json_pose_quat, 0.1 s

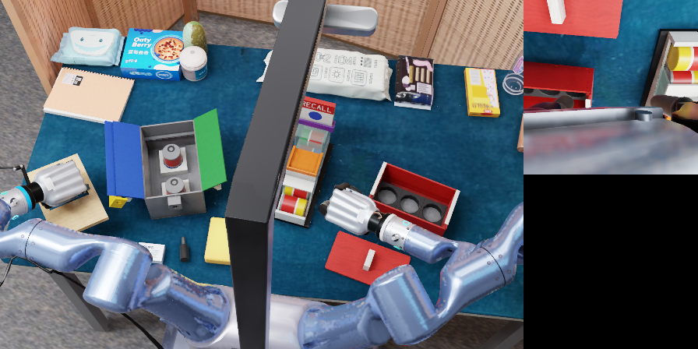R 318 -149 155, 42 -6 -91, 15 99 0, 77, tips -23 58 137, -29 153 136, -29 83 76, -47 87 73, -63 88 64. L 276 499 122, 5 14 -99, 61 -79 -8, 13, tips 31 91 130, 37 124 129, 36 85 76, 53 87 71, 71 91 66. Camera -339 -48 1463, 48 7 -87, 15 -99 0
{"right": {"position": [0.318, -0.149, 0.155], "rotation": [0.215, 0.074, 0.974, -0.016], "gripper": 0.077, "thumb": [-0.023, 0.058, 0.137], "index": [-0.029, 0.153, 0.136], "middle": [-0.029, 0.083, 0.076], "ring": [-0.047, 0.087, 0.073], "little": [-0.063, 0.088, 0.064]}, "left": {"position": [0.276, 0.499, 0.122], "rotation": [0.058, -0.945, -0.318, -0.048], "gripper": 0.013, "thumb": [0.031, 0.091, 0.130], "index": [0.037, 0.124, 0.129], "middle": [0.036, 0.085, 0.076], "ring": [0.053, 0.087, 0.071], "little": [0.071, 0.091, 0.066]}}

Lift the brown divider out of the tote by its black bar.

{"right": {"rotation": [0.215, 0.074, 0.974, -0.015], "gripper": 0.082, "thumb": [-0.023, 0.059, 0.137], "index": [-0.029, 0.152, 0.136]}, "left": {"position": [0.270, 0.489, 0.090], "rotation": [0.045, -0.935, -0.348, -0.052], "gripper": 0.000}}
